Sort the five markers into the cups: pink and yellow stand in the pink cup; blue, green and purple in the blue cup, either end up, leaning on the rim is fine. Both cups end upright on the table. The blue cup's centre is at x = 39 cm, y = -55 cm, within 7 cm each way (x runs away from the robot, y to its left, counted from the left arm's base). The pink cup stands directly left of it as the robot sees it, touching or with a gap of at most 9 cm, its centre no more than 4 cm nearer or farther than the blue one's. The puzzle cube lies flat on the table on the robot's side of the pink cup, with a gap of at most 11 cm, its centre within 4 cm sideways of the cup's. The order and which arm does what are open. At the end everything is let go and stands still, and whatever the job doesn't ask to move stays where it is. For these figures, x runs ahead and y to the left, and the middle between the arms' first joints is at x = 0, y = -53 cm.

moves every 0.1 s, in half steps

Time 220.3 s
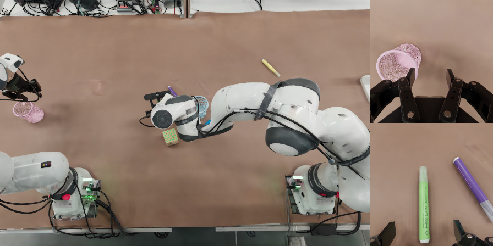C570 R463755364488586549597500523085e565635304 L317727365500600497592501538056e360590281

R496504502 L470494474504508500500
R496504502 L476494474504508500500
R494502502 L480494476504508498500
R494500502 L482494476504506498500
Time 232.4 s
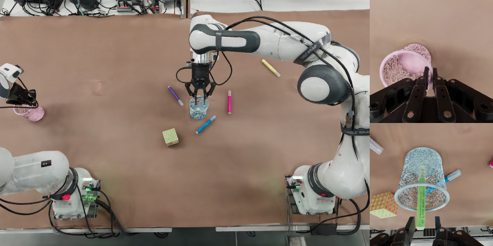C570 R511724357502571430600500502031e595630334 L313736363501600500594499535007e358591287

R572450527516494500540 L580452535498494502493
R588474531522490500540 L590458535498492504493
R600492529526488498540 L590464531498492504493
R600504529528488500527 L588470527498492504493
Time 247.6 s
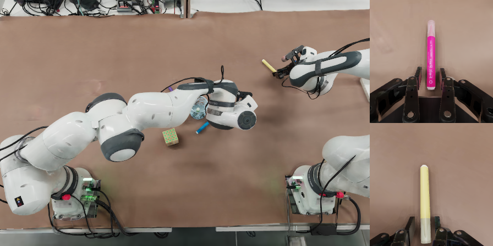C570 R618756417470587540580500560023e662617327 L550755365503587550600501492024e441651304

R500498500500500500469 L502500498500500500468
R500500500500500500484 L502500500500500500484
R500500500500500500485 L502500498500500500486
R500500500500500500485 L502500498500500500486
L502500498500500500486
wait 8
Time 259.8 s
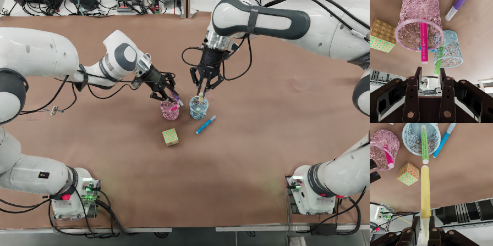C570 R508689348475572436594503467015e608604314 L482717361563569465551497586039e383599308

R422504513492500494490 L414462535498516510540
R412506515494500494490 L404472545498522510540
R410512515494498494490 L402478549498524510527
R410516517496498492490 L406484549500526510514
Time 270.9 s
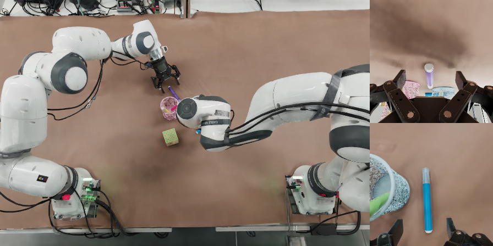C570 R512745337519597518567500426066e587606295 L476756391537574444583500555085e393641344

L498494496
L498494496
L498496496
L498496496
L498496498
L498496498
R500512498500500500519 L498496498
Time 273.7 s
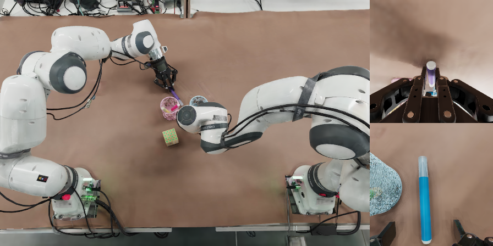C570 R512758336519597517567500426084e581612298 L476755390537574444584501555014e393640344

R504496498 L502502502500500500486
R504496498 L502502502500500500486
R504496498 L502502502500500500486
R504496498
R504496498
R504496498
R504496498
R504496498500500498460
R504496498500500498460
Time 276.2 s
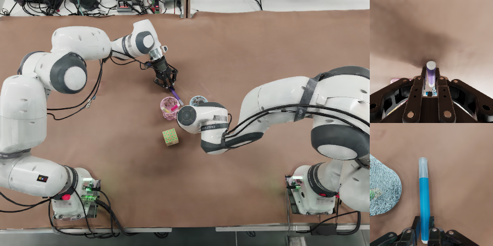C570 R512757336519596518567500426015e581611297 L476755391537574444583501555014e393640344

R500486500 L508438510506500504490
R500468500 L516410520514498508490
R506454486498498502490 L524392526526498516490
R512440472494498506490 L526382524534498522490
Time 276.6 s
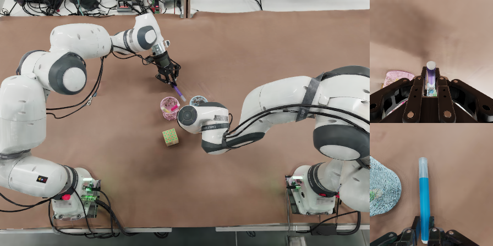C570 R513755336519597518567501426015e583610297 L480746394534579449583500556014e395637342

R512446470494498504490 L518406514530498520490
R528436460484498514490 L518412510534496522490
R542428452474496526490 L514418508538496526490
R556416456464494536490 L518416504542494528490
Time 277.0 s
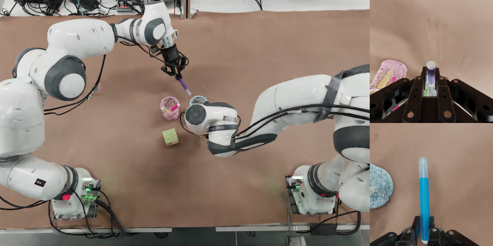C570 R516750331515598514568500427015e589605294 L486735397526588461582501557014e399629336

R570402471460492542490 L526406498544494530490
R578392489460492544490 L532400490546494530490
R576388499464492544490 L532400486546494532490
R572390509466492544490 L534406478546494532490
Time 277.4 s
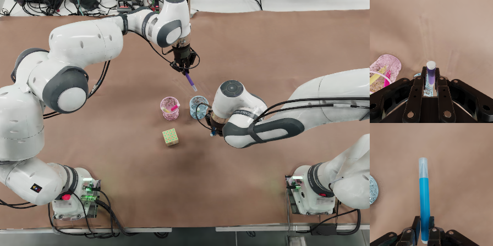C570 R529737327494599490570497429014e609594288 L496721396510598485581501559014e407621324

R566394513466492544490 L536410474544494530490
R562396516464492544490 L536418468542494530490
R558396526462492546490 L534422464540494530490
R552400536464494546490 L528430462536494528490
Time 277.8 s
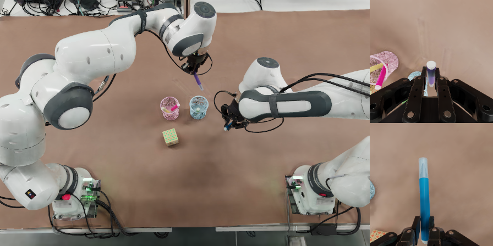C570 R540726328480594473572496431014e621590281 L503712391496600505579500561014e414618315

R544404542464494546490 L524438460534494528490
R524422536474494540490 L510452472524496520490
R514424542474494540490 L506458464526496522490
R510424550472494540490 L506464458528496524490
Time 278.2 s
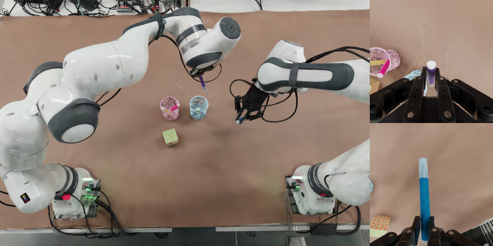C570 R551717332467584458574495433014e627590281 L509705384484597520578500562014e420618308

R512422564470496544490 L498474444530494526490
R513426580470496544490 L497482434530496526490
R501448576478498536490 L490490452522496520490
R493462578480498532490 L478498468518498516490
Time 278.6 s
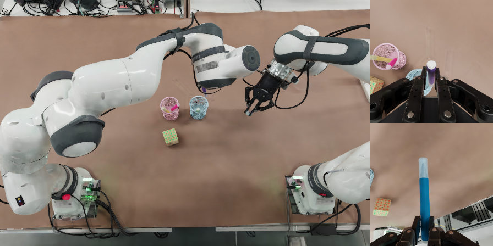C570 R558707337456570444576495435014e628590285 L512702373471589535577500564014e424618300

R483474574482496530490 L466504484514498514490
R481474570482496530490 L460506490512498514490
R481476570486498528490 L460504490510498512490
R481480570488500526490 L466500492506498510490
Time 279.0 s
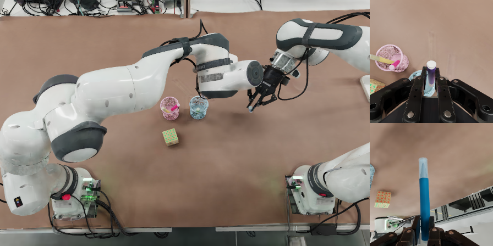C570 R560706342453562437577494436014e625592293 L510704370466585540576499565014e426619298

R479480566492500524490 L470496496502498506490
R480480560494500524490 L472492500
R478480558494500524490 L474492504
R480480558496500524490 L474492504
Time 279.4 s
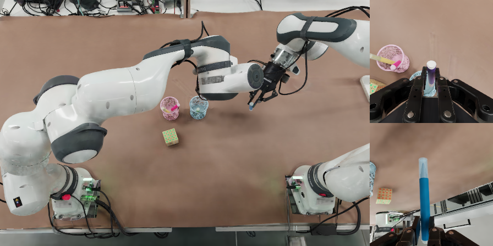C570 R561705345451557434577493437014e623594298 L510704370465585541576499565014e426619297

R480482558496500524490 L476492502
R480484554498500522490 L478492500
R476484548498502520490 L482492496
R474486544500502518490 L488492492
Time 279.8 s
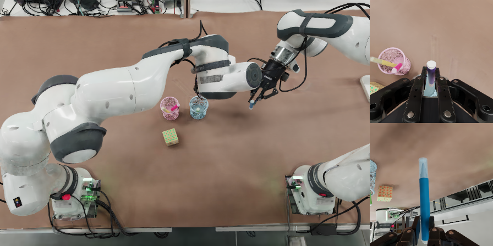C570 R562705347450554432578493438014e621595302 L508704371464584541575500566014e426618297

R474484540502502518490 L492492492
R474484538504502518490 L498496494
R474482538504502518490
R480486534502502514490 L502504500
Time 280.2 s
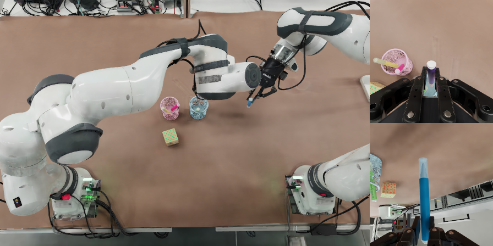C570 R560703350447552432578497437014e621596304 L506702370464584541575500566014e424616296

R488494526502502510490 L504506500
R494500514 L504506500
R498502504 L506504500
L506504500
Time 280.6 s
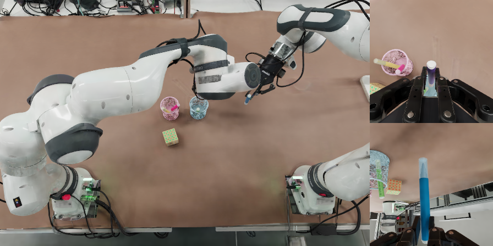C570 R559703353445550433577500437014e620597306 L506702370464584541576501565014e424616296

R500496494 L506504500
R500496496 L506504500
R500496496 L506504500
R500496496 L506502502
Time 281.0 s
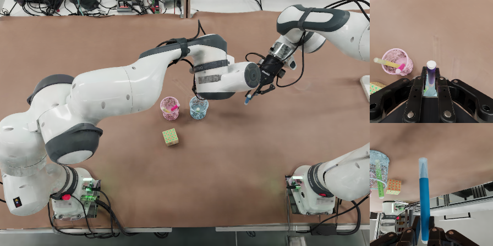C570 R559703353445550433578500437014e620597306 L506703370464584540576501566014e424616296

R500496496 L506502502
R500496496 L504502502
R500496496 L504502502
R500496496 L504502502
R500496496 L504502502
R500496496 L502502502
R500498496 L502502502
R500500494
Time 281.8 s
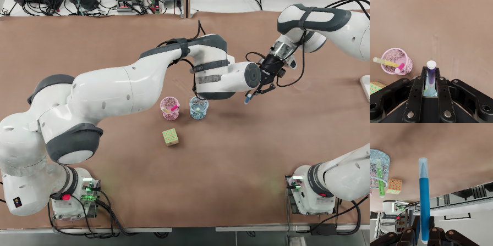C570 R559703353445550433578501437014e620597306 L507703370464584540576501566014e424616296

R500502494
R500502496
hold
hold
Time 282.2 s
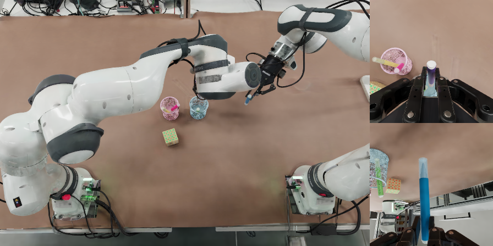C570 R559703352445550433578500437014e620596305 L507703370464584540576501566014e425617297

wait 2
L502514498
L508530496
L512552492
L518570490
L522582486
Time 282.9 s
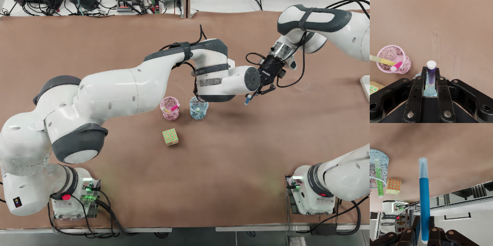C570 R559703352445550433577500437014e620596305 L508710370464584540576502564014e427619297

L522584484
L522578482
L522570482504496498490
L520556484506496498490
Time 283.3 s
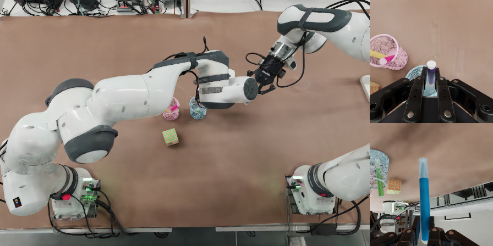C570 R559703352445550433577500437014e620596305 L510722368464585539577503564014e430624298

L518546486506496498490
L514534488506496498490
L512526492506496496490
L510514494506496496518
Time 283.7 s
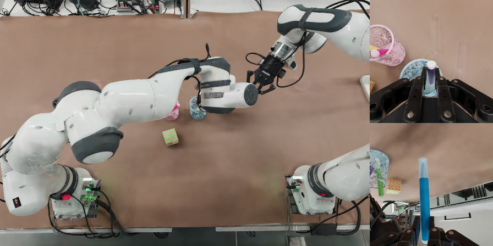C570 R559703352445550433577500437014e620596305 L512728366464585539577503564014e432627298

L506504496506496496518
L504498496506496498518
L504496496506496498509
L504498496506496498500
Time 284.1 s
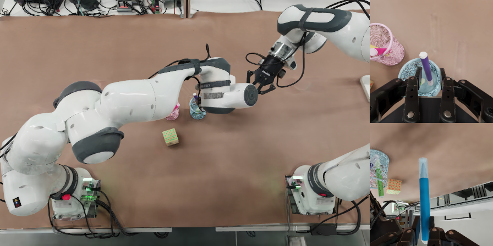C570 R559703352445550433577500437014e620596305 L512729366464585539576503564032e433628298

L502498496506496498500
L502500496
hold
hold
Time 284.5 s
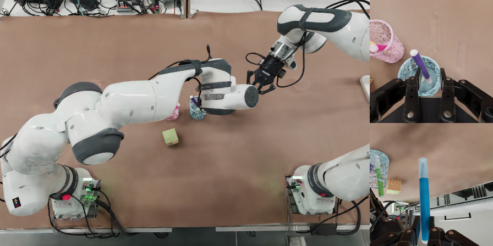C570 R559703352445550433577500437014e620596305 L513729365464585540575501566032e433628298

L496498504
L496498506
L496498506
L496498504
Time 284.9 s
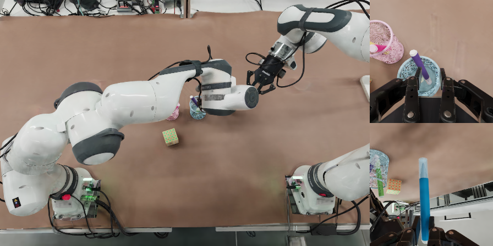C570 R559703352445550433577500437014e620596305 L513729366464584540575500566032e433628298

L494484500
L494468498
R486500500 L486440496498500500540
R470500502 L478412496498500500540
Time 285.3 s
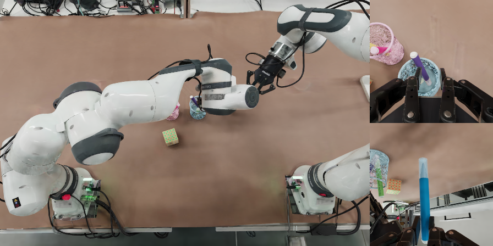C570 R558703352445550433577500437014e620596305 L512726366464584541575500566039e432627298

R468500502 L478416494496502500540
R446498504 L456426492492502496540
R428496507 L434442487484504492527
R410494509 L410458485478504490514
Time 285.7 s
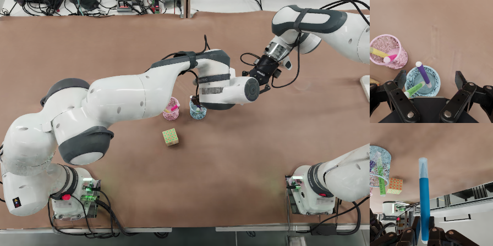C570 R552702351446551433578500437014e618597305 L509716368465584541574498567084e427620297

R402494511 L398466483474506486500
R400498513 L392472477470504482500
R400502517 L390474471470504480500
R400506519 L390476465470504480500
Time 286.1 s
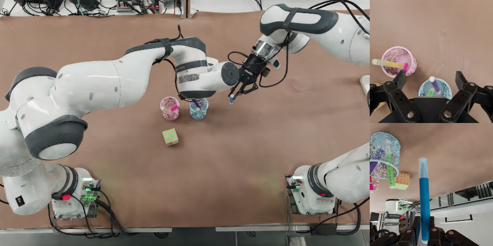C570 R539699351446552434578501437014e615597305 L496712369471590534574499567085e415609297

R400508519 L394476463470504480500
R398508519 L396478463470506478500
R398508519 L398480463472506478500
R398508519 L400482465472504478500
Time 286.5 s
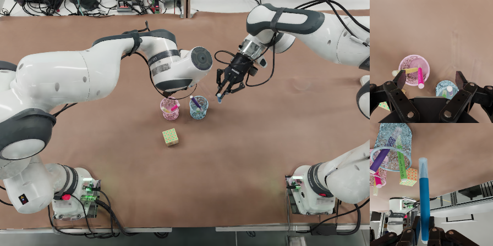C570 R526699352446552434578500437014e611599307 L482710368478595524575501566085e402600295

R398508521 L400482467474504478500
R396510521494500502490 L404482469474504476500
R400512519494500502490 L412482471476504478500
R422514519494500504490 L434484473482504480500
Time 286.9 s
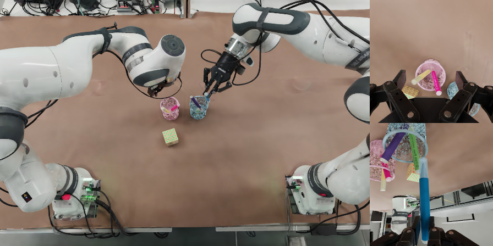C570 R513698352447552434578500437014e606602310 L468709367485598514575502566085e391595291

R430518517496500504490 L448486478486502484500
R440518518496502504490 L462488478488502484500
R442516518494502504490 L470490478488502486500
R446516516494502504490 L474490482490504486500
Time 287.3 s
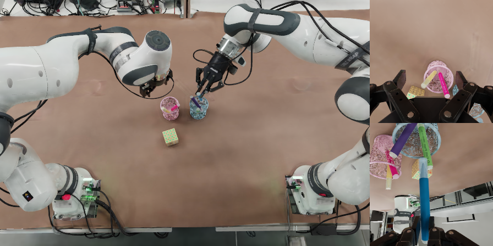C570 R506698353447552433578500438014e603605312 L462709366488599510575502566085e386593289

R458514514494502504490 L482488484492504486500
R464520514 L490486486494504488500
R468522512 L494486486494502488500
R468524512 L498486486494502490500
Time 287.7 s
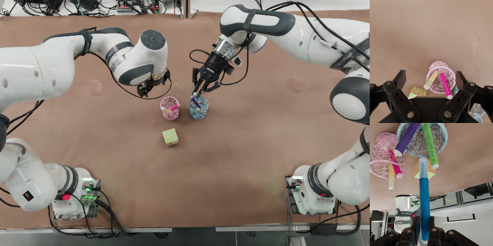C570 R503699353447552433578500437014e601606313 L460709365489599509575502566085e385592288

R466524512 L500486486494502490500
R464524512 L498488488494502490500
R466524512 L496488490496502492500
R472520510 L494490494498502494500
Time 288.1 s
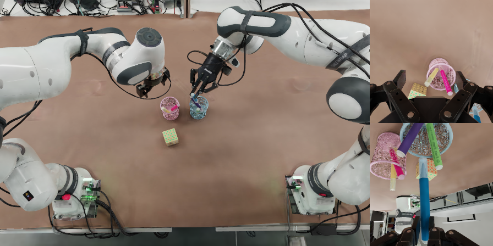C570 R501701353447552433578500438014e600607314 L460708364493600507576501565085e384592287

R476516510 L496494496
R480514510
R480512510 L504502498
R482512510 L504504500
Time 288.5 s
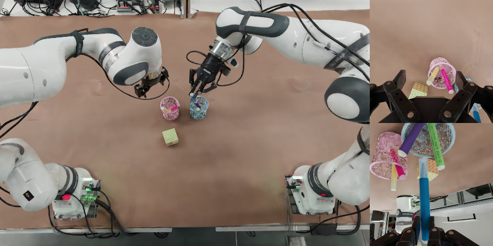C570 R500702354446551433578500437014e599608315 L459707364494600507576500565085e382591286

R484512508 L506504500
R490510508 L506504502
R496504506 L506504502
R500498504 L506504502
